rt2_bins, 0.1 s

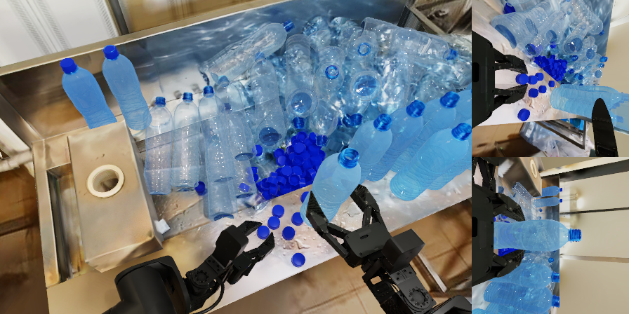R 515 -59 182, 71 69 -12, 70 -72 -1, 72. L 433 32 11, 81 -32 -50, -36 -93 0, 30. Camera 172 2 797, 47 19 -86, 38 -93 0

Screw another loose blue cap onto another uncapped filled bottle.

0 128 128 128 128 128 128 172 128 128 128 128 128 128 255
